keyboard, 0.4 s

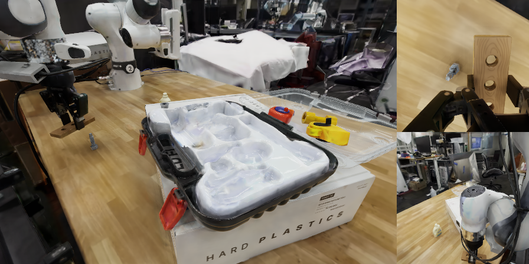R -347 255 494, 1 100 -1, -94 1 34, 40. Camera 330, 0 50 87, 100 0 0

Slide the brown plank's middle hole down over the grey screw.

> d1 s1 x40
